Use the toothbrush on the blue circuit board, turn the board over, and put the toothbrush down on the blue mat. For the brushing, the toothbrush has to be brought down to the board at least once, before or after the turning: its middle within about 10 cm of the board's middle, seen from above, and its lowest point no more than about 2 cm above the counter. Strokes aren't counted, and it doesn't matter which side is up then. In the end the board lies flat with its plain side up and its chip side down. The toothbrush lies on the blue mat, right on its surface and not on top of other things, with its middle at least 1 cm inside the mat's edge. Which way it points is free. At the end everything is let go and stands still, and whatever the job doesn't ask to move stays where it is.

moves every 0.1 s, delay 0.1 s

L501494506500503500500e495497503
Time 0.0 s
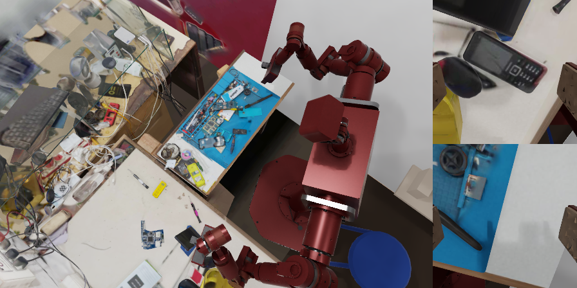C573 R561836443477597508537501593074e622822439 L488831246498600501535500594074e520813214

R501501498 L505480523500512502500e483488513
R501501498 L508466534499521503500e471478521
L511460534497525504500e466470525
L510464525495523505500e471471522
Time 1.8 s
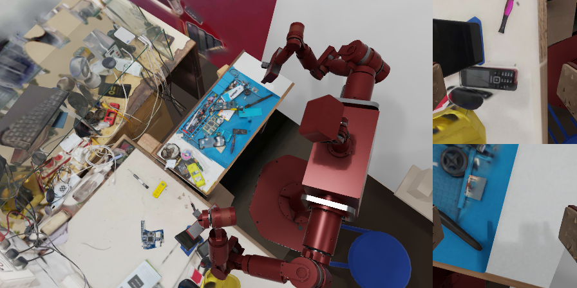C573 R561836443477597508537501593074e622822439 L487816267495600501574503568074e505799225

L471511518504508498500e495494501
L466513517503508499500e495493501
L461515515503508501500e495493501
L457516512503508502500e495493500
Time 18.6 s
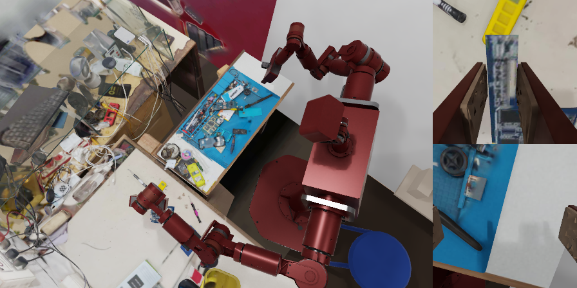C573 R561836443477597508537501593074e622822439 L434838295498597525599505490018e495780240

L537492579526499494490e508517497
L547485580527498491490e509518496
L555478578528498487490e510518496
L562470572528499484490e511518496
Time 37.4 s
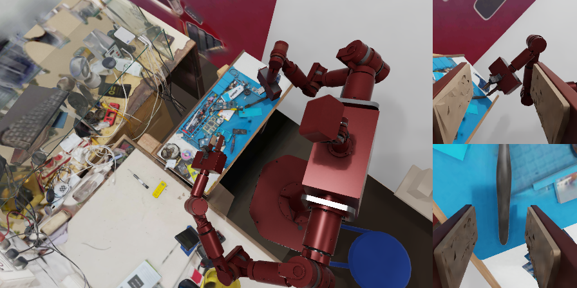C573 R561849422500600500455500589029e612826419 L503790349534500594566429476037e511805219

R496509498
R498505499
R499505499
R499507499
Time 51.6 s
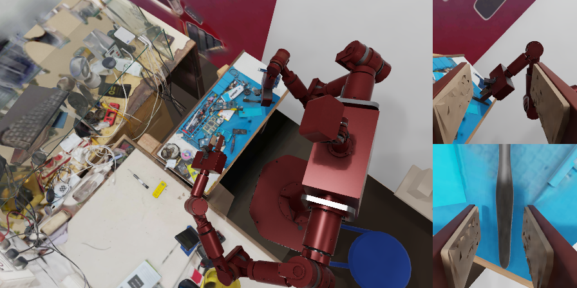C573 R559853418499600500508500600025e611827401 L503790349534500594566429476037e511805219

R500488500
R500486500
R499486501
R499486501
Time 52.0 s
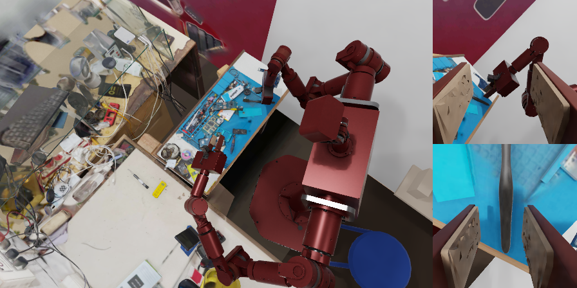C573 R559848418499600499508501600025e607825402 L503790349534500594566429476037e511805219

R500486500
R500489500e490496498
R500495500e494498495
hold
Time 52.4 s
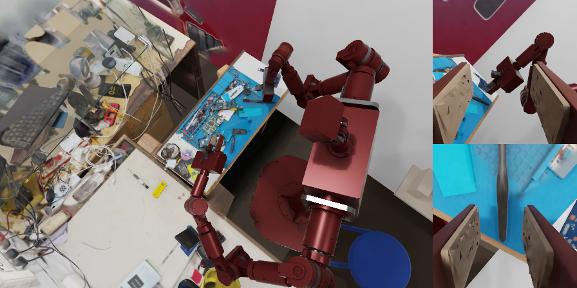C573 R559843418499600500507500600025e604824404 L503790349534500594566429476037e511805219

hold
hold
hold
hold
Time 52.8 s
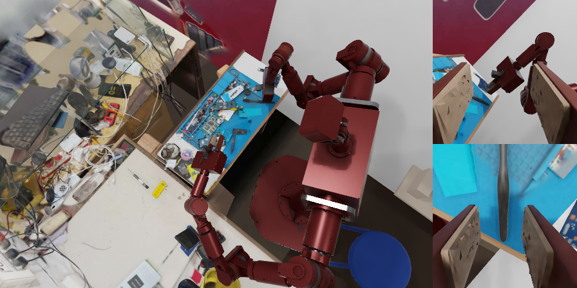C573 R559843418499600500507500600025e603824403 L503790349534500594566429476037e511805219

hold
hold
hold
hold
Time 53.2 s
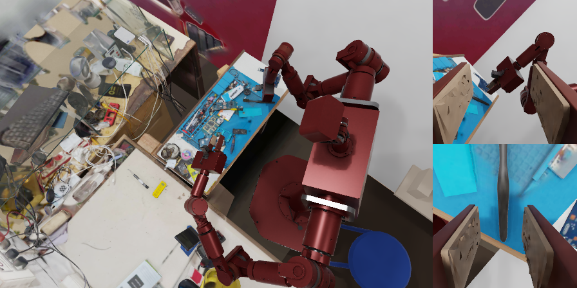C573 R559843418499600500507500600025e603824403 L503790349534500594566429476037e511805219

hold
hold
hold
hold
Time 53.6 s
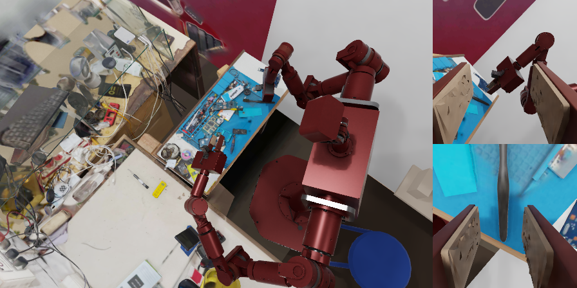C573 R559843418499600500507500600025e603824403 L503790349534500594566429476037e511805219

done
